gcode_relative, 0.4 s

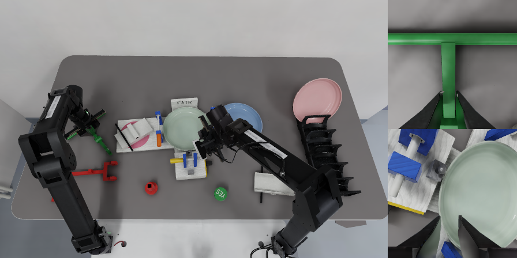R 340 -34 101, 19 39 -90, 82 45 36, 18. L 405 409 21, -4 -1 -100, 69 -72 -2, 12. Camera 16 7 896, 43 -1 -90, 1 -100 1

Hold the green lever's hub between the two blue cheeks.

T1 G91 G1 X0.0 Y0.2 Z0.3
T2 G91 G1 X-0.1 Y0.1 Z30.3 A0.1 B0.0 C0.1 S0.0
